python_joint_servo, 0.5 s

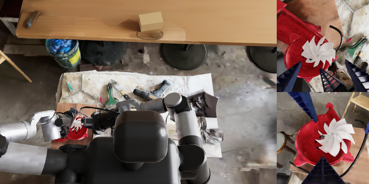R joints -76 -14 92 -88 -64 19 -91, 211 265 176, -12 81 -58, 99 15 1, 0. L joints 6 120 -27 -146 48 33 -53, 229 323 225, 28 -2 -96, 88 -38 26, 94. Camera -27 -11 1427, 33 -1 -94, 0 -100 1
right.servo_j([-1.329, -0.250, 1.603, -1.544, -1.118, 0.333, -1.594])
right.gripper.move(0.000)
left.servo_j([0.097, 2.087, -0.480, -2.546, 0.846, 0.578, -0.929])
left.gripper.move(0.094)

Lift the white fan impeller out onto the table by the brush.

left.servo_j([0.046, 2.090, -0.653, -2.568, 0.562, 0.512, -1.095])
